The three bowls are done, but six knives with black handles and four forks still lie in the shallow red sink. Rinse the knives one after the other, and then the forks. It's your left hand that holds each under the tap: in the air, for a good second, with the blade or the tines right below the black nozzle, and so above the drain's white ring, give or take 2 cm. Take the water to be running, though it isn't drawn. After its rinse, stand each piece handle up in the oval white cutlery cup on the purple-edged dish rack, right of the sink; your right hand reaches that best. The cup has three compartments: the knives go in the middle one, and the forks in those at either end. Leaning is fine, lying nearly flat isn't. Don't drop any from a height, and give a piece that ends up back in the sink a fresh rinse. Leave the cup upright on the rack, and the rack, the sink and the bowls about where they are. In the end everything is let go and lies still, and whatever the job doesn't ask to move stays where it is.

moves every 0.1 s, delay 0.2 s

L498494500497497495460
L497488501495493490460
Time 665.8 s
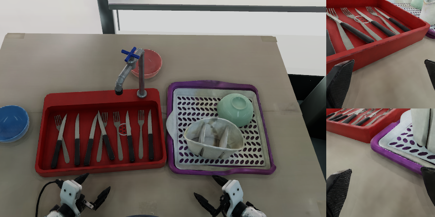C558 R538708311431529567572517567082e561686235 L461705313557523579582481447082e439693232

L494481503492489485460
L493479505491487483478
L491478510489486483490
L490478514489486484500
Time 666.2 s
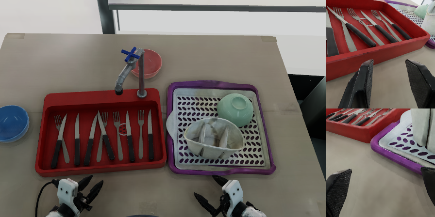C558 R538708311431529567572517567082e561686235 L459702314551522583584468456034e440694232

L487484523489487491500
L485490529489487497500
L485495529489489501500
L484503529489491506500
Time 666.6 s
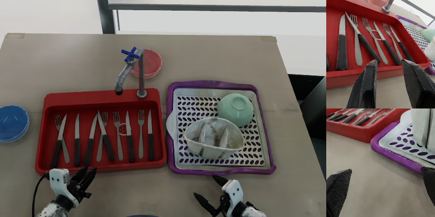C558 R538708311431529567572517567082e561686235 L455694322539524589584452475028e441696241

L484508531490493510500
L486510530491494511500
L485515530489494514500
L484517530487493516500
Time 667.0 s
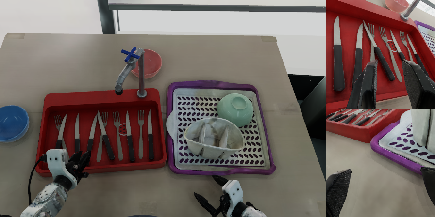C558 R538708311431529567572517567082e561686235 L451692331529534590589455488028e440695254

L483520528485493518500
L485520522485494517500
L488516513488496512500
L490514509489497511500
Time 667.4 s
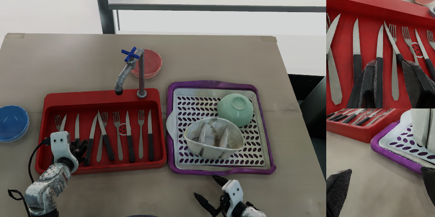C558 R538708311431529567572517567082e561686235 L445697342515549586595470500028e439690266

L491511509490497510500
L492510509491497510500
L493507507493497508500
L494506505494498507500
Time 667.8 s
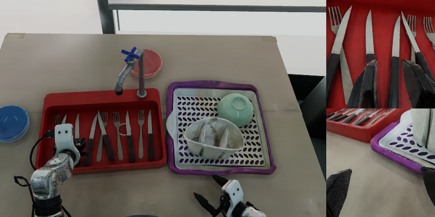C558 R538708311431529567572517567082e561686235 L442703346503563577599485508028e439685273

L495503505495499506500e497490508
L495504505495499506500e497489508
L496502506496498506500
L499502507496499505500
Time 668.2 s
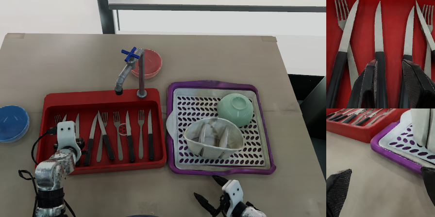C558 R538708311431529567572517567082e561686235 L439707347496569572599493511028e439683276

L499499506498499503500
L499497504
L499494504
L500493504
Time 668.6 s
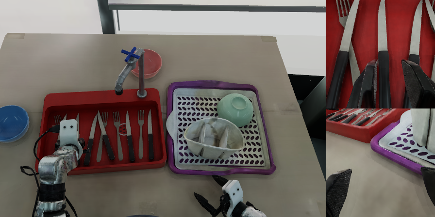C558 R538708311431529567572517567082e561686235 L438709348492574567599499513028e439681278

L500493504
L500493504
L500494503
L500496502
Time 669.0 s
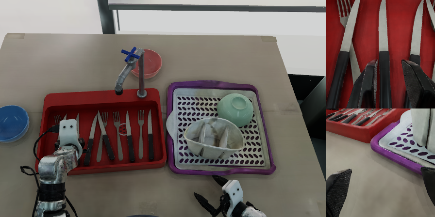C558 R538708311431529567572517567082e561686235 L438709348491574567599499513028e439681278

L500498501
L499498501
hold
hold
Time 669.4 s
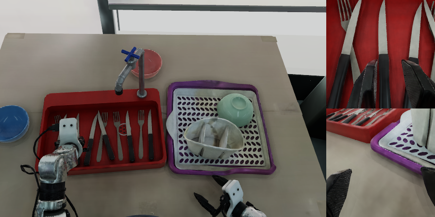C558 R538708311431529567572517567082e561686235 L438708349491573568599500513028e440680278

hold
hold
L498508500
L496515500500499500500
L496522500
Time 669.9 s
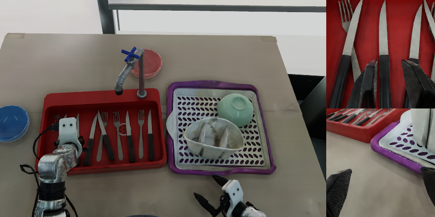C558 R538708311431529567572517567082e561686235 L438708349491573568599500513028e439680278

L497525500
L500521501
L501516500
L501510500
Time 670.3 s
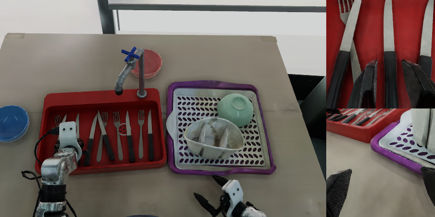C558 R538708311431529567572517567082e561686235 L437714349490573568599500515028e439682277

L501506499
R500500500500500500460 L501503499499500500472
R500500500500500500460 L502503499499500500472
R500500500500500500469 L501503499499500500485
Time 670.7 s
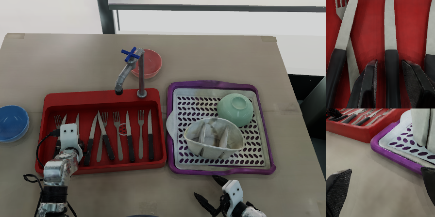C558 R538708311431529567572517567076e561686235 L436717349490572568599500515022e440683276

R500500500500500500488 L502503499499500500485
L502503499499500500485
L501503498
L501503498
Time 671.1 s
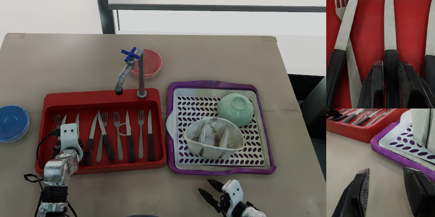C558 R538708311431529567572517567039e561686235 L437717349489572568599500515016e440683276

L501502499
L502494499501502493490
L503486499504503487490
R500493501504500495500 L504477499506504480490
R500487502509499489500 L505469503509504478490
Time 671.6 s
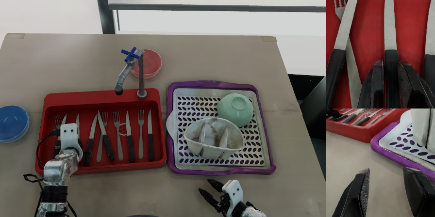C558 R538708311431529567572517567039e561686235 L437717349492573568599498514016e439683276

R499480503514498484500 L508466504510504477490
R499477505516498481500 L511468503510504476490
R497477505516498481500 L513470502510504476490
R497477505517498480500 L514471503510504476490
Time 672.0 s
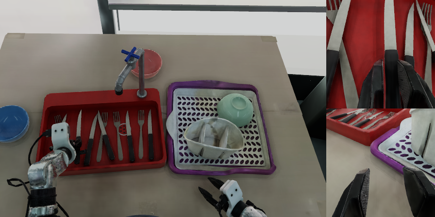C558 R538704311433530568572505569039e561686234 L439711348510569572597476509016e436681274

R496479505517498481500 L517473502510504476490
R495480505517498480500 L518474502510503476490
R493481506516498481500 L522476501510503476490
R491482506516498481500 L524476502510502476490
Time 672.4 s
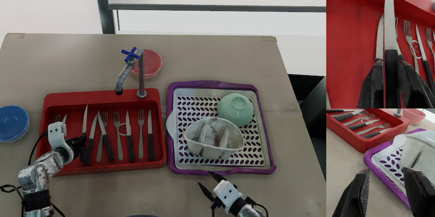C558 R536696313438529573568473568039e563684233 L446703348534555577585447500016e435682273

R489484506516497481500 L526476502509502476490
R488485506517497481500 L526475501509502476490
R486487506517496481500 L526474500508502476490
R484488506517496481500 L525474500508502476490
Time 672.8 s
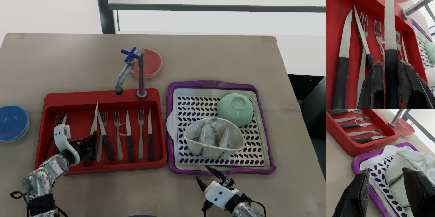C558 R534690316443528577558447562039e563684234 L456699348550537578567426493016e439686272

R482490507516495481500 L524472500508502476490
R481491507516495481500 L525473499507502476490
R479493507517494482500 L526472498506502475490
R477494507518493483500 L525471497505502475490
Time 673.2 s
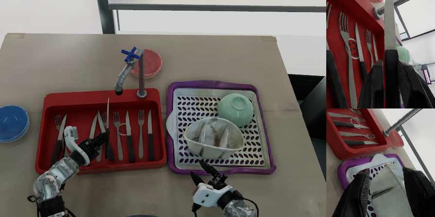C558 R529686318445524580544427553039e564684236 L465694348559520578547413487016e443689271

R475496508518492485500 L523473497504502477490
R476498509517491486500 L521474497504501479490
R474501508517489488500 L511481499503500487490
R473502508518487489500 L503487500502500494490
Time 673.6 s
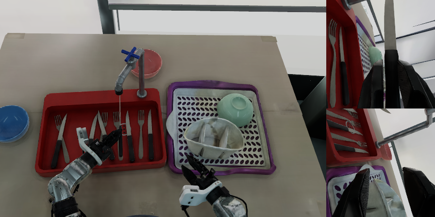C558 R521683321442516580522409535039e564685242 L476686347564497576516403482016e451692271

R471504508517485492500 L497492501
R471505507516483493500 L498492501
R471508506514482496500 L499492501
R471509506514481497500 L499492500
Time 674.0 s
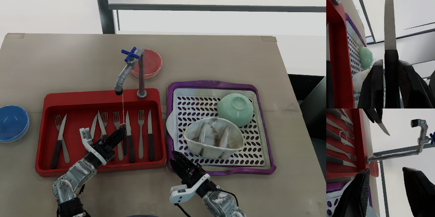C558 R511682325431506572508402516039e564685251 L478684346564492576509402482016e454693271

R470510506513481498500 L499494500
R468510506513480499500 L499496500
R465508507512480499500 L500498500
R462509508511481499500
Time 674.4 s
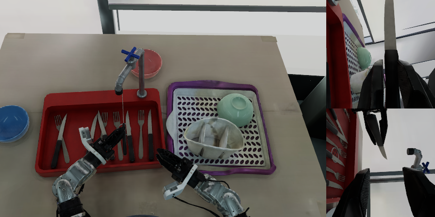C558 R501683327417496555503400498039e561684262 L478683346564491576508402481016e454693271

R473508505507487499500
R478508505505491498500
R478503506505493499500
R475499508505493500500
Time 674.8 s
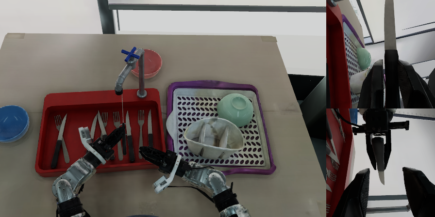C558 R489685330407491537504401486039e553682275 L478683347564490576509402480016e454693271

R480500506504494499500
R487500504503496499500
R489498503502497500500
R489496503
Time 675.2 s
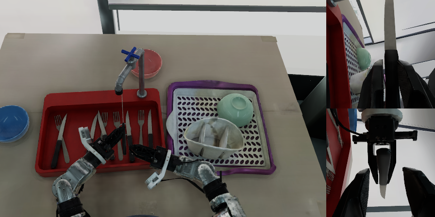C558 R482686331405490529505402482039e548680281 L478682347564490576509402480016e454693271

R488495504502498500500
R489495504
R490494504503499500500
R490494504
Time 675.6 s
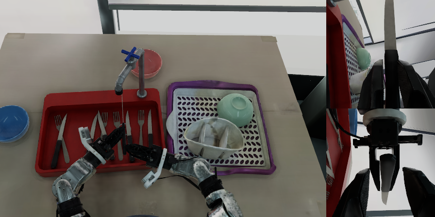C558 R479686332404490526505402482039e545679283 L478682347564490576508402480016e454693271

R491494504
R494494503
R496495502
R497494502502499501461
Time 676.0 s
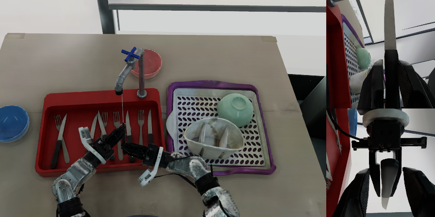C558 R476686333404490526505402481039e543678285 L478682347564490576508402480016e454693271

R497494502502499501461
R497494501502499501476
R498497501501499499484
R498497501501499499484
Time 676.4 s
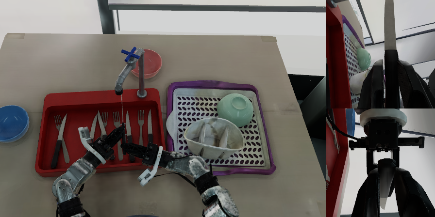C558 R476685333404488525507402480017e542678285 L478682347563490577509402480016e454693271

R498498501501500500484
hold
hold
hold
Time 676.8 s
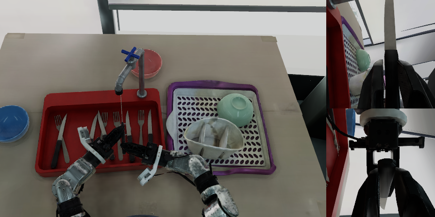C558 R476685333404489525506402480017e542678285 L477682347563489577508402480016e454693271

hold
L501501500500500500521
L501501500500500500521
L501500500500500500517
L497500502
L497500502
L497501502
